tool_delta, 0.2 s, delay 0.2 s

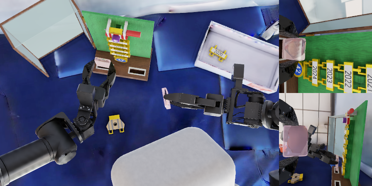R 79 909 156, -97 16 17, 17 99 3, 71. L -129 1051 307, 18 34 92, 98 -1 -19, 52. Camera 1132, 0 98 19, 100 0 0

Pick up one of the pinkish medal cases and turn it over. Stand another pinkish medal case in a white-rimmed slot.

R500500500500500500490 L495500500501500500489
